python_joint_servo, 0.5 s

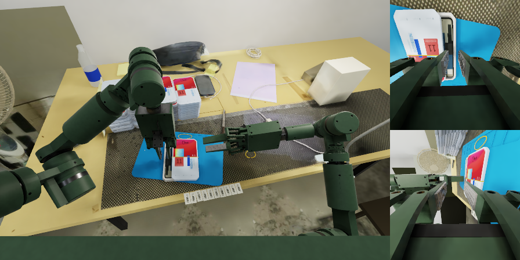R joints 126 -103 89 86 66 -95 -149, 459 -45 97, -1 98 -22, 0 -22 -98, 38. L joints -139 -109 145 -86 -37 125 103, 456 104 45, 0 0 -100, -4 100 0, 21. Torso joints 47. Base. Head 0 50. Camera 114 1 588, 64 0 -77, 0 -100 0
right.servo_j([2.199, -1.806, 1.554, 1.494, 1.158, -1.667, -2.592])
right.gripper.move(0.038)
left.servo_j([-2.428, -1.909, 2.534, -1.501, -0.650, 2.174, 1.791])
left.gripper.move(0.021)
torso.move(0.047)
base.move(0.000, 0.000, 0.000)
head.move(0.000, 0.872)

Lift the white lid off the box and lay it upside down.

right.gripper.move(0.040)
left.servo_j([-2.398, -1.890, 2.551, -1.506, -0.633, 2.147, 1.802])
left.gripper.move(0.020)
